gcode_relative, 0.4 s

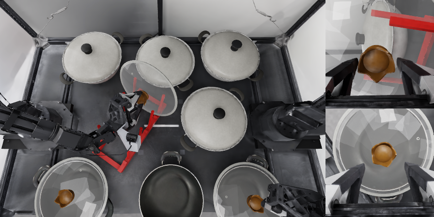R -260 -303 201, -28 16 -95, 47 88 1, 56. L 69 74 149, 74 -59 -32, -36 5 -93, 56. Camera -124 -4 691, 28 0 -96, 0 -100 0

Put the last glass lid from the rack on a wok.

T1 G91 G1 X0.0 Y0.0 Z0.0 A0.0 B0.0 C0.0 S56.8
T2 G91 G1 X0.3 Y0.2 Z0.2 A-0.1 B0.2 C-0.2 S30.2
